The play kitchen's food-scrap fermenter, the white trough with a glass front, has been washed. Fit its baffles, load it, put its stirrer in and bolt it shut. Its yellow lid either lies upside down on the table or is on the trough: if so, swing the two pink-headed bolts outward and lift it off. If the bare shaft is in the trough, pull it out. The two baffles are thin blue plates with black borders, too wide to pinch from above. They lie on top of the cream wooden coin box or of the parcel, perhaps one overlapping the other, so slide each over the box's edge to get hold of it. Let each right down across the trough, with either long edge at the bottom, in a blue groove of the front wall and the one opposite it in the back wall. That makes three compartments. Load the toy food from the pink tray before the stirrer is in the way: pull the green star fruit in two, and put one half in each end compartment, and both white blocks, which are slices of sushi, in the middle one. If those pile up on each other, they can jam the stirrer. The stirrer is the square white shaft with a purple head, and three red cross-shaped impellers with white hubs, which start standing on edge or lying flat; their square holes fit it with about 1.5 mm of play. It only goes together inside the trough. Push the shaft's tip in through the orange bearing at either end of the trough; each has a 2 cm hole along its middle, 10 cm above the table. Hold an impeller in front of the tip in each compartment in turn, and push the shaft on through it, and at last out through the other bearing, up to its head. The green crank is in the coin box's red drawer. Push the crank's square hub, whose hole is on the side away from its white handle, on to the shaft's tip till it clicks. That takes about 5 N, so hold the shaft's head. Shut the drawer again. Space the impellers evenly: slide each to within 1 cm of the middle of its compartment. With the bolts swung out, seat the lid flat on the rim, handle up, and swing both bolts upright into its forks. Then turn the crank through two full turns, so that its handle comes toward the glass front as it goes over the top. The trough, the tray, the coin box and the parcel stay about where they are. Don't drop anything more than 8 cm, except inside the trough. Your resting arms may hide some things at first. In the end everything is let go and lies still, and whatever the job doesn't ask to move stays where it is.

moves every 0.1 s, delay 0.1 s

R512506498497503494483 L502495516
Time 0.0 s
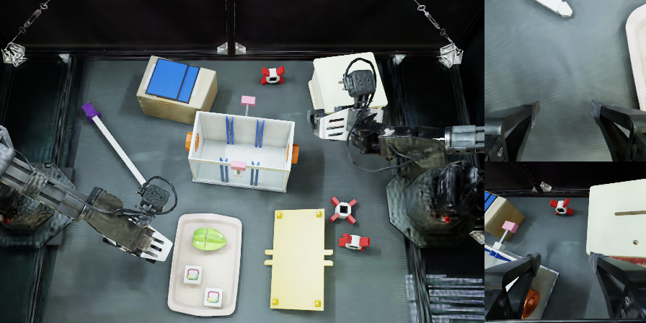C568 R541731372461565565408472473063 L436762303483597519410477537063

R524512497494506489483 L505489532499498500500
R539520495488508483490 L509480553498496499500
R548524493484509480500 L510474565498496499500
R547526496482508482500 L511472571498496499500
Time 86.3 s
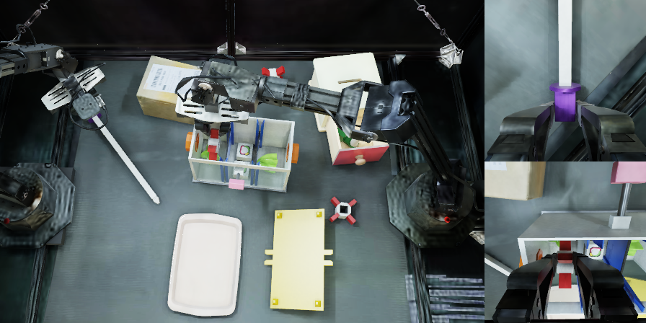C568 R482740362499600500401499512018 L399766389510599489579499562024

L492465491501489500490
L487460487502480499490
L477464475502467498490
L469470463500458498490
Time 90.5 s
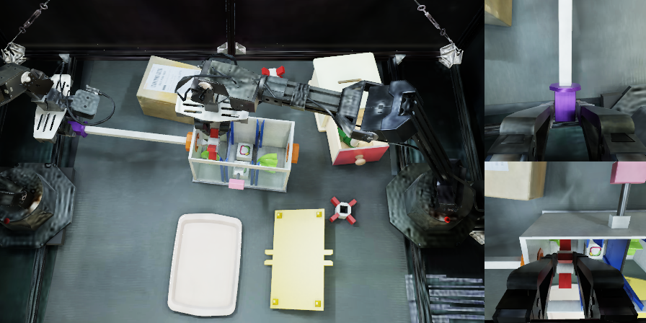C568 R481740362499600500401499512018 L401745366519598499512499599024

L517500497
L511500499
L505501499
hold
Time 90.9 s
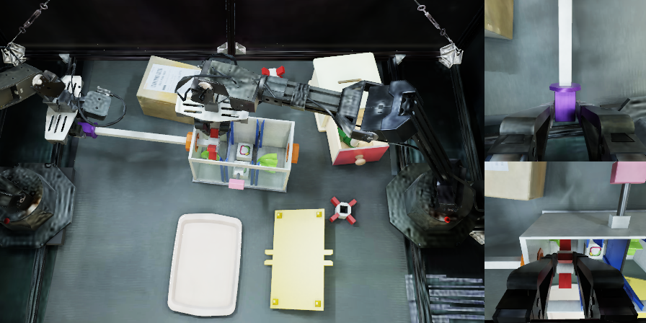C568 R481740362499600500401499512018 L406745365519598499512499599024

hold
hold
hold
L503500499499500500490
L507501498
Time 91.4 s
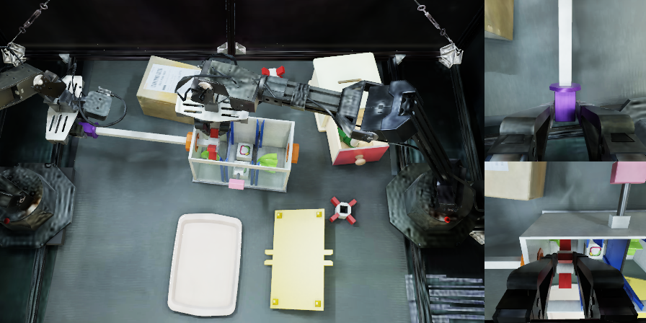C568 R481740362499600500401499512018 L407745365519598499512499599024

L511500498
L513500498
R500500499500500500514 L509499499
R500499500500500500513 L504499500
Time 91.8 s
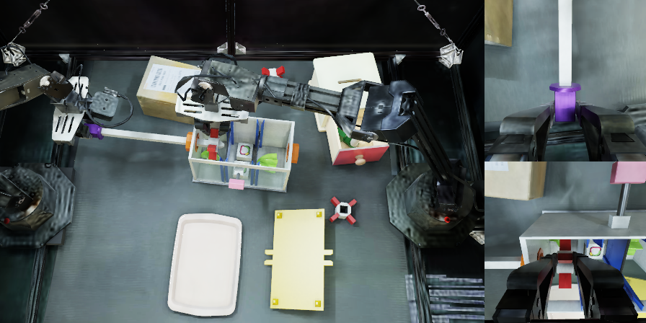C568 R481740362499600500401499512018 L410745364519598498512500599024

R500482500500500500510 L501499501
R500465500
R506460494502499498500
R511462489503499497500
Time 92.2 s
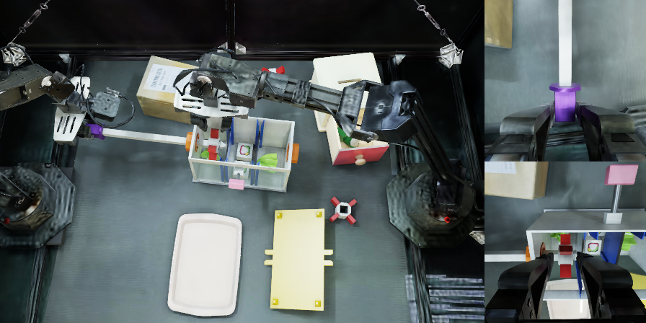C568 R482733362500600500401500512029 L411745364519598498512500599024

R526476472509496494500
R538487459514494491500
R548497448519491490500
R554503444522489490500
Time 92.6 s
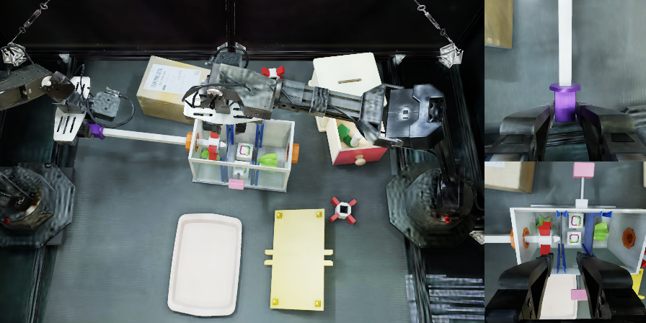C568 R492723353506599513401505509029 L411745364519598498512500599024

R559509448524487493500
R562513452525485495500
R564522461524482497500
R566530468524480499500
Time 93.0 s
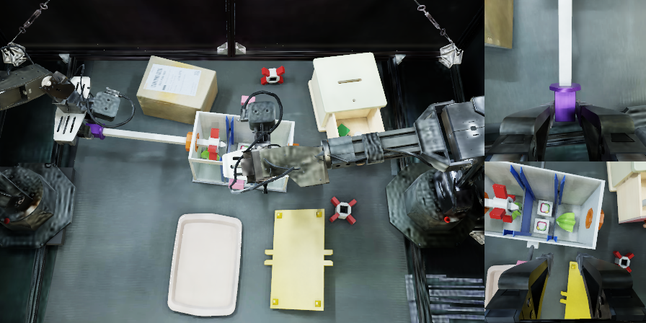C568 R512724334506591541400509496029 L411745364519598498512500599024

R566538477522479502500
R567544483521477504500
R567547487518474506500
R567548488516471508500
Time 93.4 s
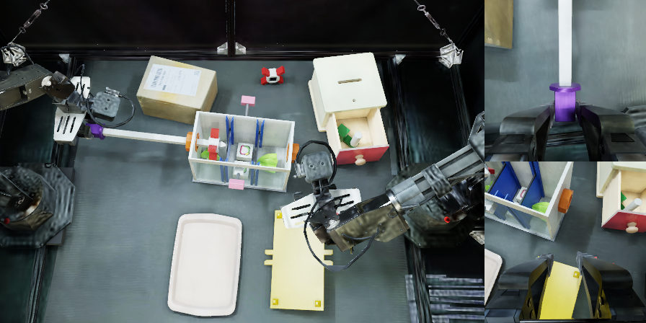C568 R535735325487578561404504473029 L411745364519598498512500599024

R563547489513470508500
R561548491511470507500
R543545497509479503500
R526542503508487500500
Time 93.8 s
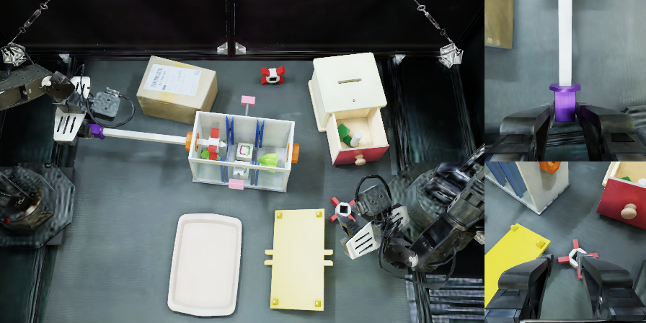C568 R555750318456568558417495444029 L411745364519598498512500599024

R512528511508495498500
R508515512507497497500
R506508512507499497500
R506506511507500497500
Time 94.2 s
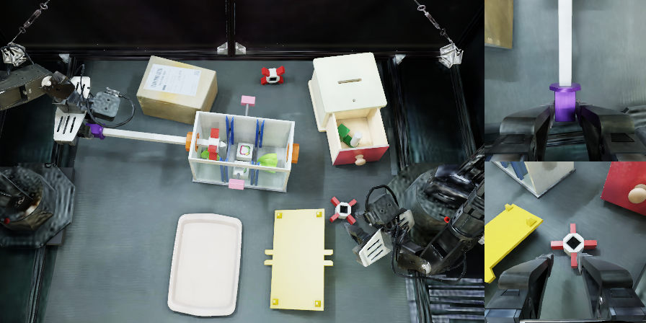C568 R559757317451567556422494438029 L411745364519598498512500599024

R506505511507500497500
R506505512506500497500
R504503509505500498500
R502502505503500499500
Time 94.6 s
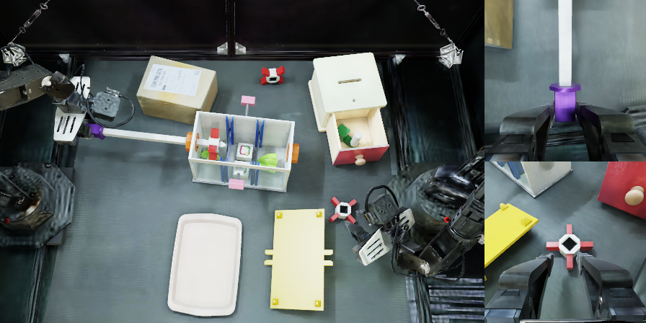C568 R559758319452566558422497438029 L411745364519598498512500599024

R502501503
hold
hold
hold
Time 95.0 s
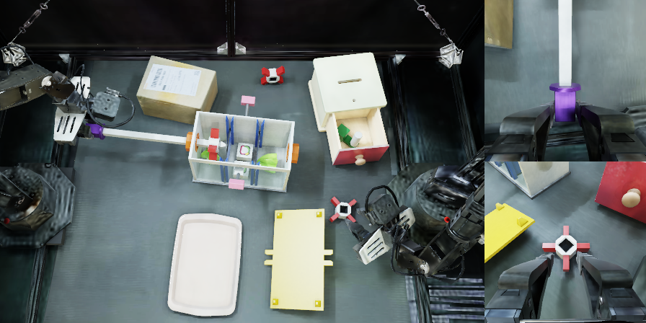C568 R560759320452565559422499438029 L411745364519598498512500599024

hold
R500508500500500500494 L500500500496500500490
R500516500500500500494 L500500500492500501490
R500521500 L500500499489500501490
R500521499 L500501499489500502490
R500514500 L500501498489499502490
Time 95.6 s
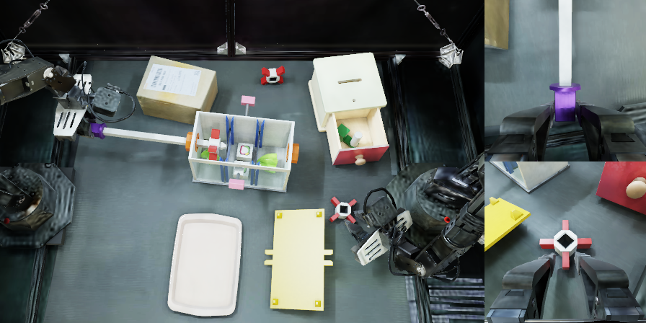C568 R560764320452565560421499439024 L411745364519598490513507599024

R500506500 L499501499489499502490
R500502500500499500477 L499501499488500502490
R500501500500500500477 L498501499488500502490
R500500500500500500490 L499501499488500502490
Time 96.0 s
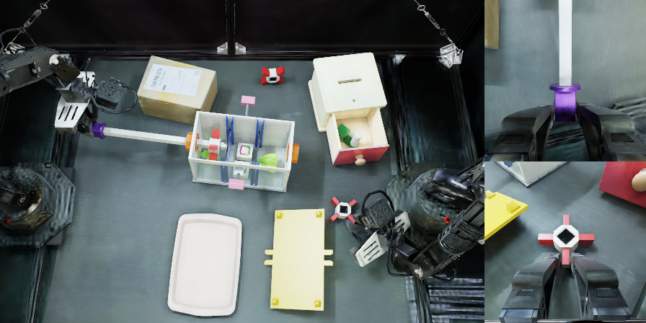C568 R560766320452565559422499438010 L411744364517596478512520597024

R500501500500500500493 L499501498488499502490
R500500500500500500493 L499501498488499502490
R500500500500500500493 L499500498489500502490
R499483501499502500493 L498500498489500502490
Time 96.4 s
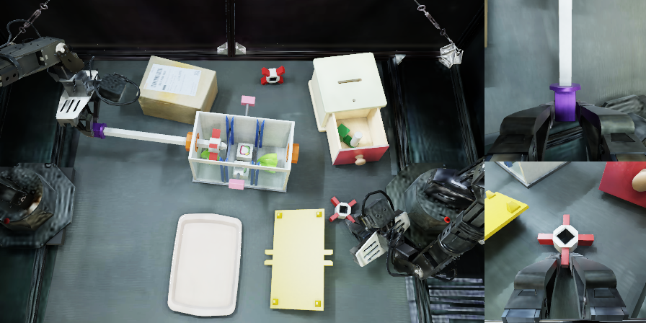C568 R560766320452564560422499438009 L411744364516593466511533594024

R498466502498504500493 L499501498488500501490
R486449509491518500493 L499501498488500501490
R475441515484532500493 L498500498488500502490
R464437522477544502493 L498500498488500502490
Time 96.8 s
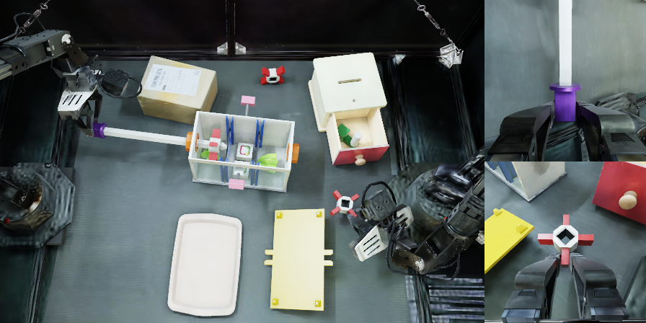C568 R558755322460569561416498446009 L411744364514588454511544589024

R460436524474548504493 L498500497488500502490
R456436523471546507493 L498500497488500502490
R454434522470544510493 L498500497488500502490
R451436523469540517493 L498500497488500502490
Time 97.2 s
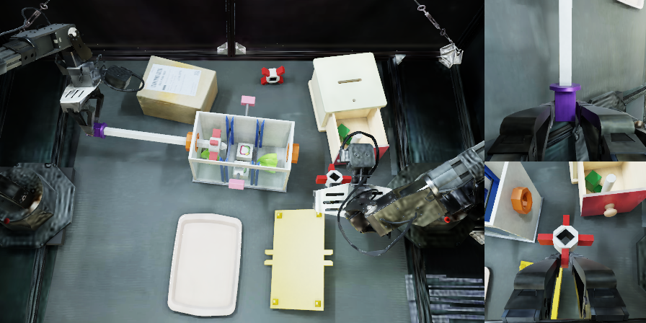C568 R545735330491586550401488502009 L411744364513582444510556583024

R448437525470538522493 L498500497488500502490
R445450528471537528493 L498499497488500502490
R442461529473537531493 L498499498488500502490
R441477529474539533493 L497499498491500501490
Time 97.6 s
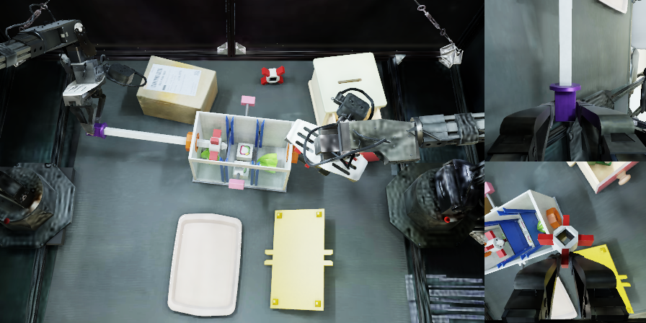C568 R529718338486597521419477554009 L411744363512574434509566575024

R441487530475540533493 L497499497495501501490
R442492530477541533493 L497499497
R444494531477542532493 L498499497
R451500527479538528493 L498500497
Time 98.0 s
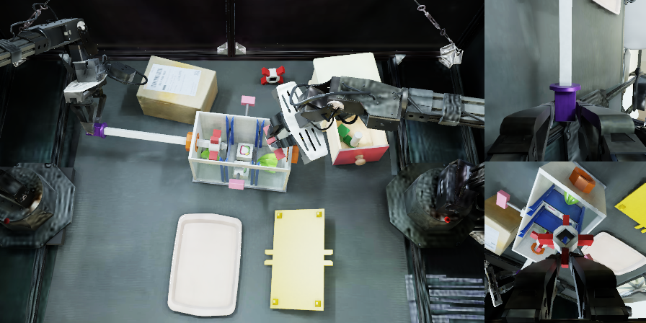C568 R510716347458590506468479592009 L411744363511571430509569572024

R457503526481535525493 L498500497
R470515518487524518493 L498500497
R481525513493515512493 L498500498
R490531509497507507493 L499500498
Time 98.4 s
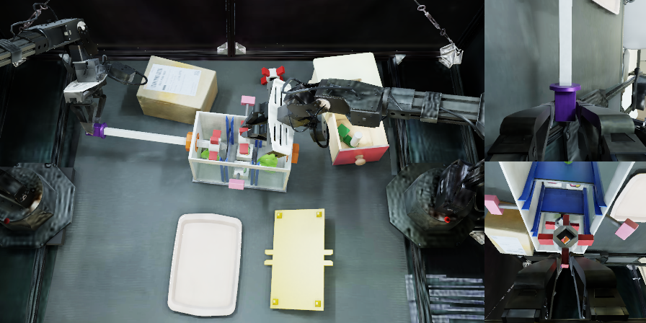C568 R497722353440579507507497600009 L411744363511570430509570571024

R494532506499504505493 L499500498
R496529505500502504493 L499500499
R497527505501501503493
R496513505501501503493
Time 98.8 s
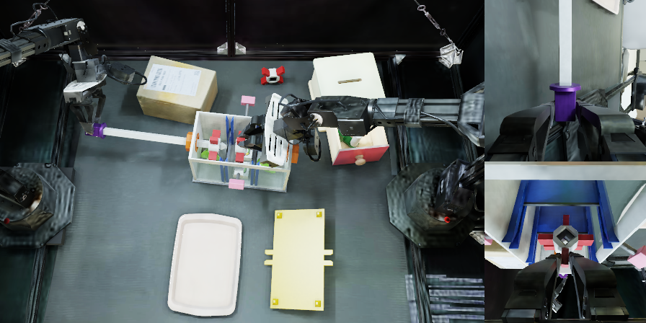C568 R496736353438578508511499599009 L411744363511570430508570571024

R496501505501502503493
R496494505501501503493
R496493504
R496492504
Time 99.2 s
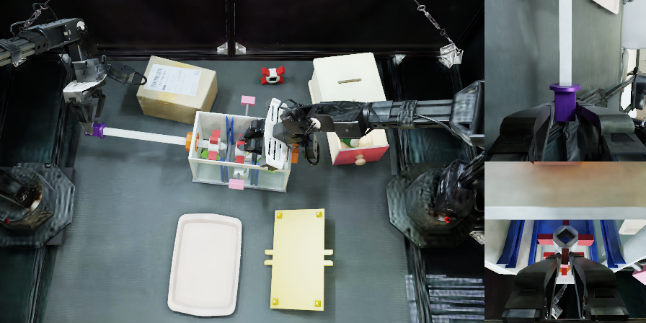C568 R496740354437578508512499599009 L411744363511570430508570571024

R497492504
R497493504
R497494504
R498494503
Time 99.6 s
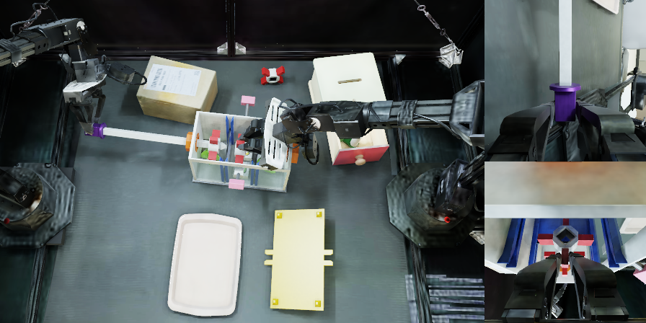C568 R496739354437577508512499599009 L411744363511570430508570571024

R498494502
R498495501
R498496500
R499497501
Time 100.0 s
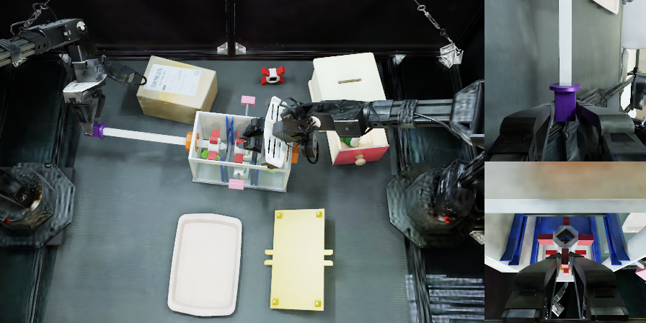C568 R496739355436577509512499599009 L411744363511570429508570571024

R499498500
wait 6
L502500500
L503500500
L504500499
L505500499500499499490
L507500499
L507499499
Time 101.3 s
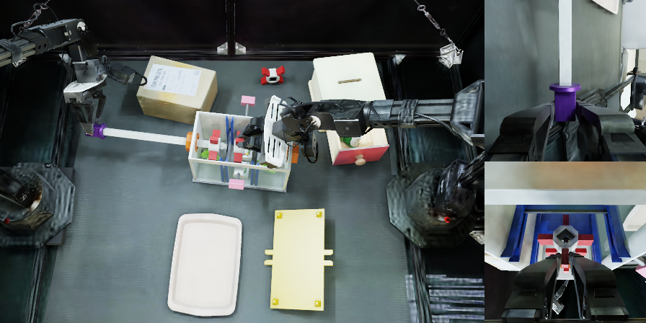C568 R495738355436576509512499599009 L411744363511570429509570571024

L507499499
L507499499
L508500499
L508500500
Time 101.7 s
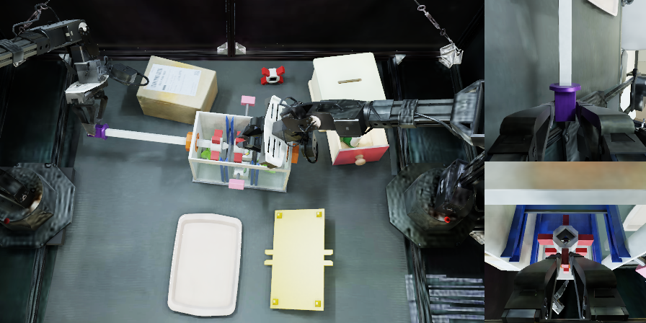C568 R495738355436576509512499599009 L412744362512569429509570570024

L508499500
L508498500
L508498501
L509498501
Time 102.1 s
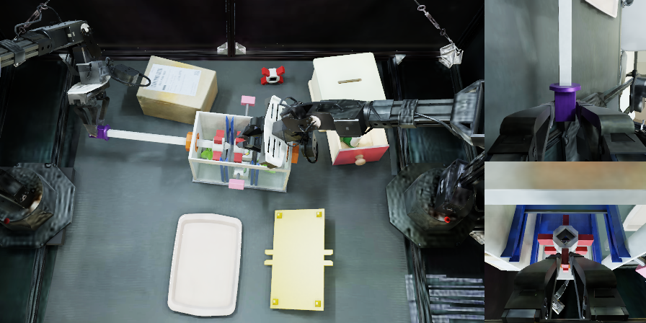C568 R495738355436576509512499599009 L413744362512569429508571570024

L510498501
L510498502
L509498502
L509498502
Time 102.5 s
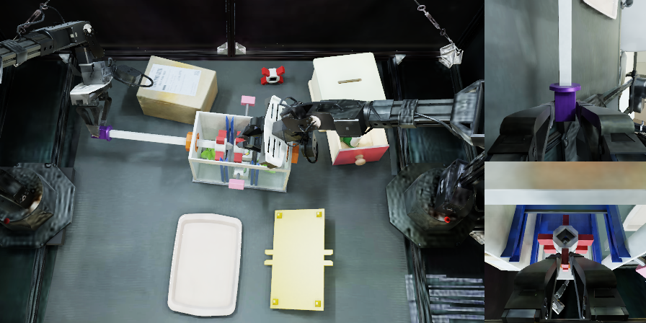C568 R495738355436576509512499599009 L414744362512569429508571570024

L510498502
L510498502
L510498502
L510498502
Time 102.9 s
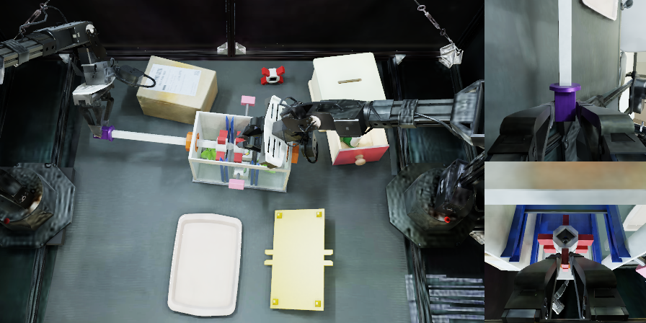C568 R495738355436576509512499599009 L416744362512569428508571570024

L510498502
L510498502
L509498501
L509498501
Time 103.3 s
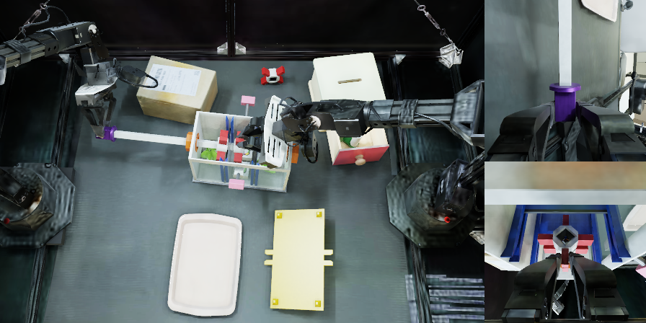C568 R495738355436576509512499599009 L417745361512569428508571570024

L509498502
L510498501
L510497502
L510497502
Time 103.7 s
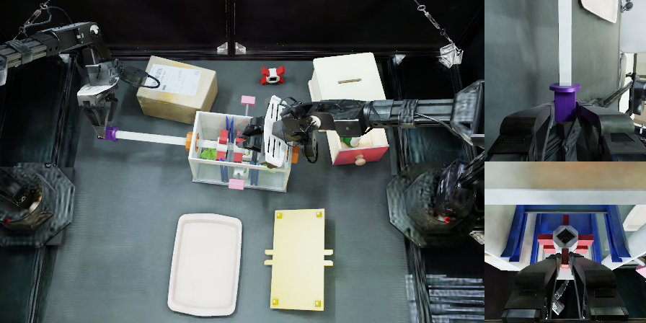C568 R495738355436576509512499599009 L418745361512569428508571570024

L510497502
L510497502
L510498502
L510498502
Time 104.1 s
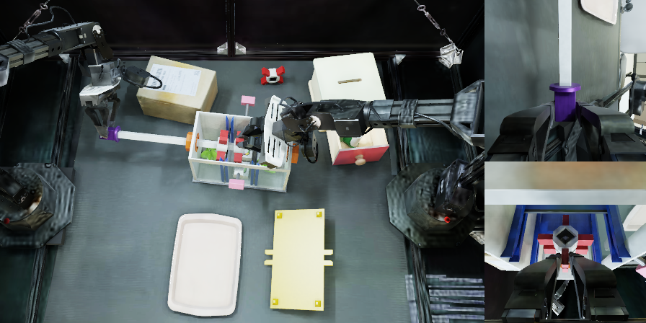C568 R495738355436576509512499599009 L419745361511569428508571570024

L511498501
L510497502
L510498502
L510498502
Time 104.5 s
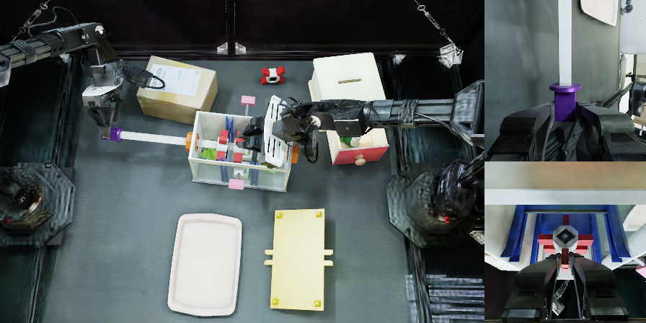C568 R495738355436576509512499599009 L421745361511569428508571570024

L510497502
L511497502
L511497502
L510497502
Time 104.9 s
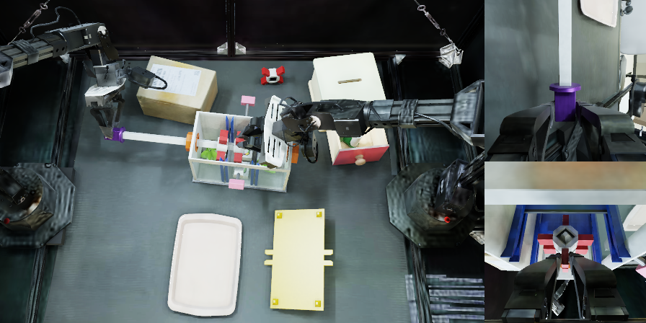C568 R495738355436576509512499599009 L422745361511569428509571570024

L510497502
L511497502
L511497502
L511497502
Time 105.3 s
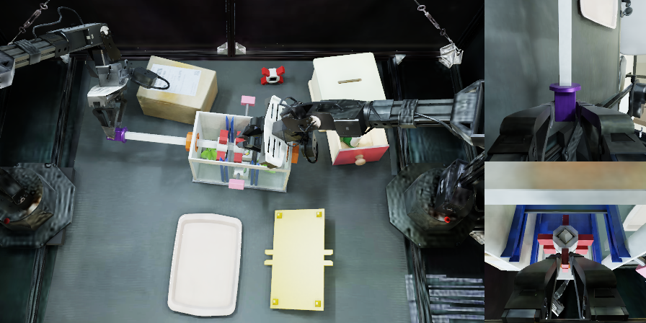C568 R495738355436576509512499599009 L423745361511569428509571570024

L510497502
L510497501
L511498501
L511498502
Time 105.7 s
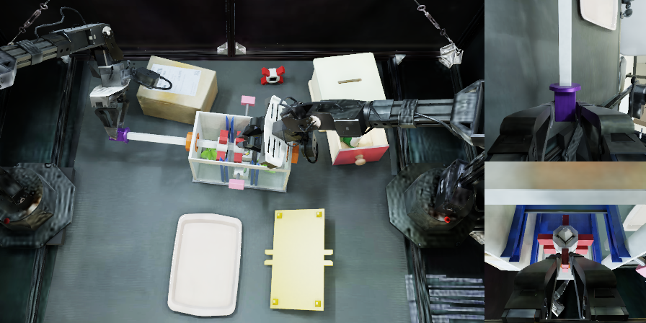C568 R495738355436576509512499599009 L425745360511569428508571570024

L511497502
L510497502
L510497502
L510498501
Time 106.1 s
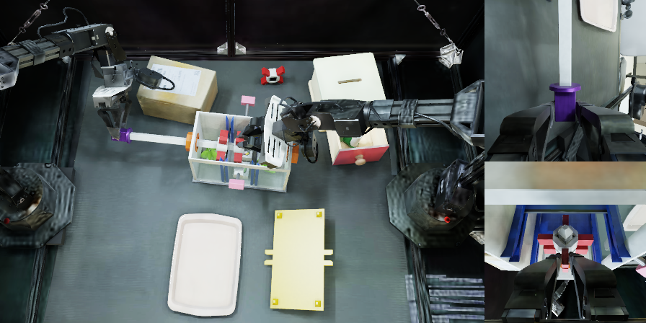C568 R495738355436576509512499599009 L426745360511569428509571570024

L511498502
L510498501
L508498502
L507497502
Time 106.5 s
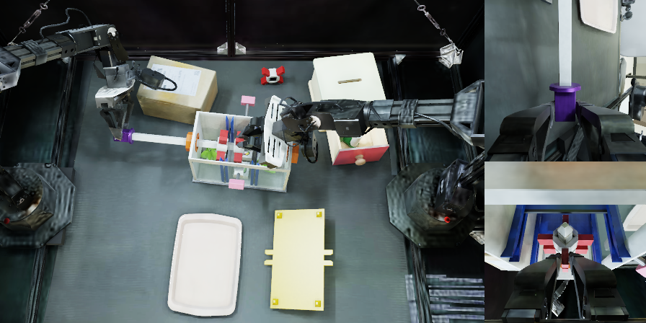C568 R495738355436576509512499599009 L427745360511569428509571570024

L507497502
L507497502
L507497502
L505498502
L503498503
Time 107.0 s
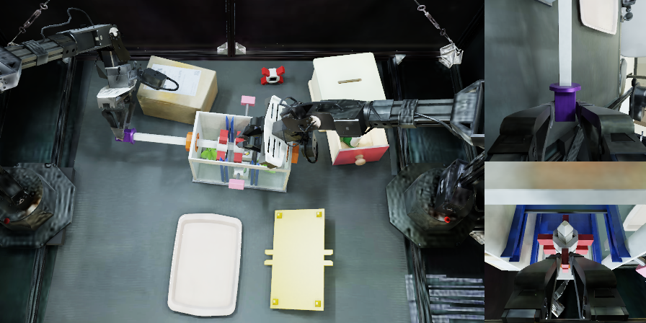C568 R495738355436576509512499599009 L428745360511569429509571570024

L502499503
L501499502
hold
hold
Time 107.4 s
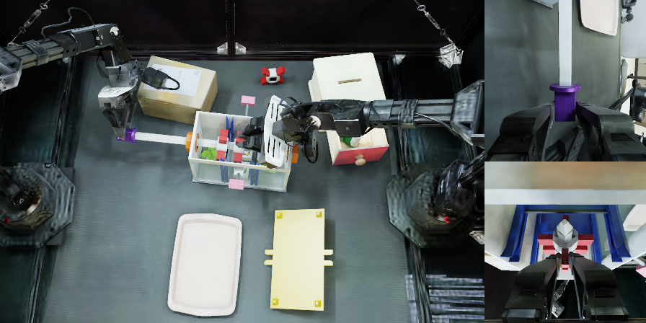C568 R495738355436576509512499599009 L429744360512570429509570571024

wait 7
R500500501500500500514
R500500501500500500512
R500483500500500500509
R500466499
R503459505501499498500
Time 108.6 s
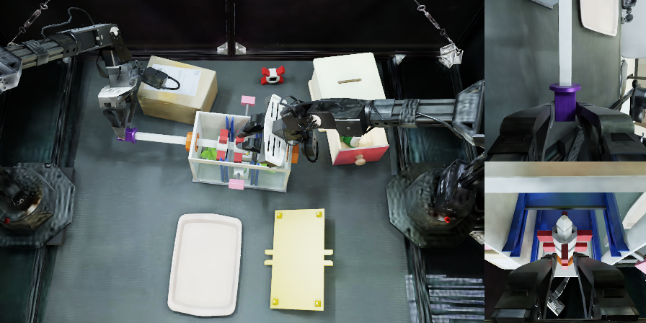C568 R495735355436576509513499599019 L429744360512570429509570571024

R507461513502498495500
R516479534504497488519
R524493551505496483519
R530510564505496479511
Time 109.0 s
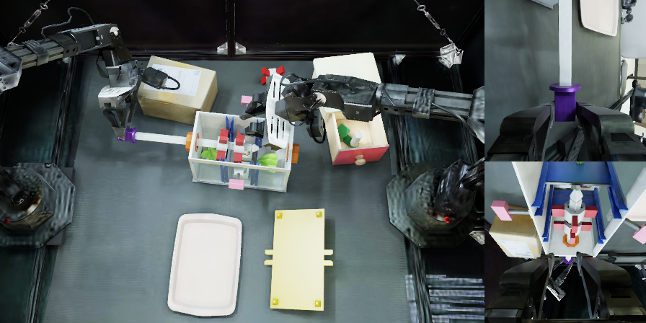C568 R498723361442581509509495600032 L429744360512570429509570571024

R533523568504496476500
R534531568502495475500
R534533567500495476500
R534535566497495476500
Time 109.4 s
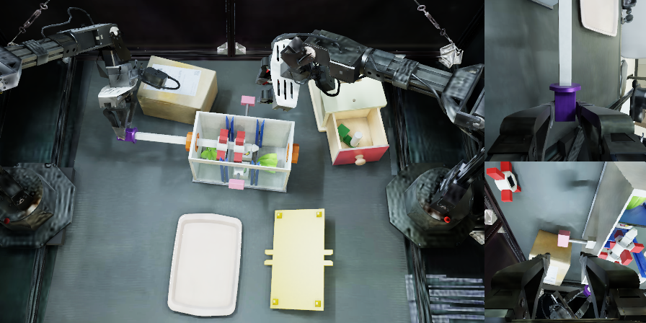C568 R508729384465593511500488599038 L429744360512570429509570571024

R534534566495496476500
R533535562494496478500
R532534558494497480500
R522534539495498487500
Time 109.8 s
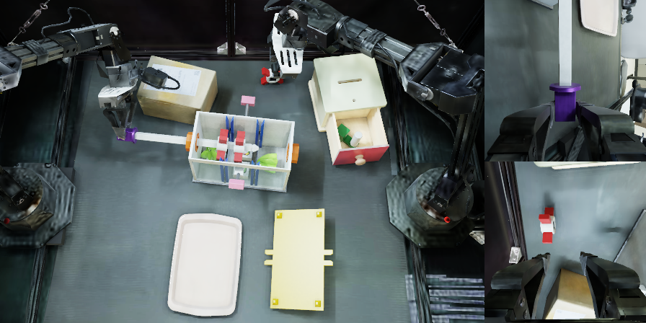C568 R518740406490599505492494599038 L429744360512570429509570571024

R513534521497499492500
R506521508499499497500
R503510502
R502503500
